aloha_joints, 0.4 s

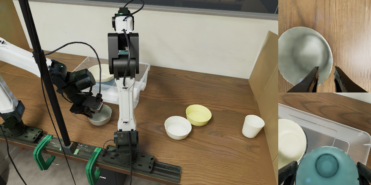R joints 19 106 105 -54 1 -1, 455 -101 251, 53 17 -83, 31 -95 0, 76. L joints -66 84 50 -33 -2 29, 140 -35 89, 19 -32 -93, -98 3 -22, 23. Camera -438 -412 728, 76 21 -62, 27 -96 1
[-1.159, 1.466, 0.864, -0.574, -0.029, 0.510, 0.24, 0.332, 1.848, 1.832, -0.949, 0.014, -0.009, 0.82]

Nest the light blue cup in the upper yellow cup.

[-1.160, 1.460, 0.871, -0.571, -0.021, 0.513, 0.25, 0.328, 1.815, 1.608, -0.751, 0.009, -0.019, 0.66]
